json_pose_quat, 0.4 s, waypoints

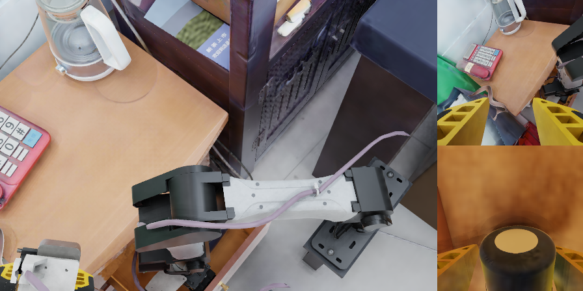R 212 96 -305, 7 14 -99, 100 2 7, 77. L 251 239 227, 62 -50 -60, -76 -57 -31, 49. Camera 39 172 833, 25 -29 -92, -76 -65 0
{"right": {"position": [0.212, 0.096, -0.305], "rotation": [0.024, -0.696, -0.714, -0.074], "gripper": 0.077}, "left": {"position": [0.251, 0.239, 0.227], "rotation": [0.061, 0.767, -0.460, 0.442], "gripper": 0.049}}

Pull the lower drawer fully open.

{"right": {"position": [0.215, 0.097, -0.303], "rotation": [0.016, -0.693, -0.717, -0.075]}, "left": {"rotation": [0.061, 0.768, -0.460, 0.442], "gripper": 0.050}}
